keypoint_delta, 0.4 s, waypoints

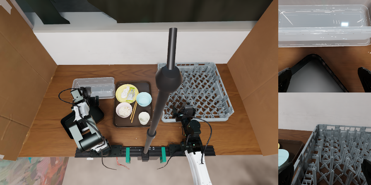R 262 809 384, -13 7 99, 99 -5 13, 91. L -340 888 469, -1 78 62, 100 -2 5, 91. Camera 1006, 0 86 51, 100 0 0

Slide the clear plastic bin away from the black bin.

R500500500 L496522526497500501497498501
